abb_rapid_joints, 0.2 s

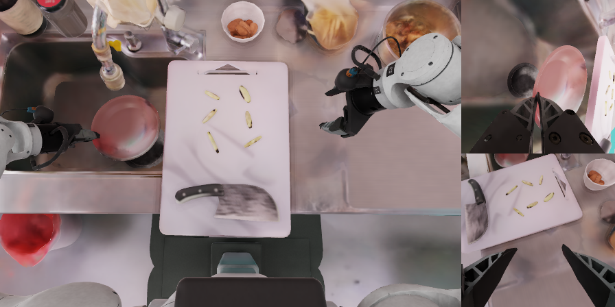R joints -156 22 143 -107 53 36 48, 393 -191 156, 8 42 -91, 95 -31 -6, 82. L joints 71 -14 -41 -75 -105 50 -17, 376 383 -6, 27 -52 -81, 20 -79 57, 3. Camera 140 11 861, 21 1 -98, 1 -100 -1
T_ROB_R: MoveAbsJ [-155.6,22.3,143.0,-106.8,52.5,36.1,47.7], vmax, fine, tool0;
T_ROB_R: g_MoveTo 82.2;
T_ROB_L: MoveAbsJ [70.9,-14.1,-41.2,-74.7,-105.2,50.3,-17.0], vmax, fine, tool0;
T_ROB_L: g_MoveTo 3.5;

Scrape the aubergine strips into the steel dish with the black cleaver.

T_ROB_R: MoveAbsJ [-155.8,22.5,143.1,-106.7,52.6,36.1,47.5], vmax, fine, tool0;
T_ROB_L: MoveAbsJ [70.5,-14.8,-41.2,-73.8,-104.5,50.7,-16.8], vmax, fine, tool0;
T_ROB_L: g_MoveTo 0.0;
